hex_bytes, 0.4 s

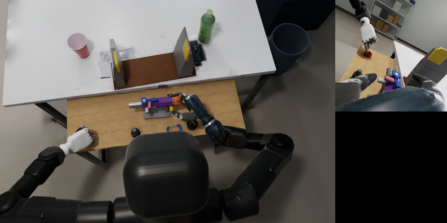R 9 1044 386, -99 12 -1, -7 -48 87, 55, tips -19 89 158, -25 162 173, -25 101 110, -42 106 103, -57 111 98. L -392 1233 302, -16 86 48, 96 3 27, 64, tips 7 83 167, 3 156 184, 26 102 112, 42 102 104, 58 110 101. Camera 1219, -1 95 33, 100 1 0

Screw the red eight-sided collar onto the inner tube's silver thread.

8DE7719D68A37FC5C33148008008008008008008008008008008008008008008008008008008008008000FC800800800800800800800800800800800800800800800
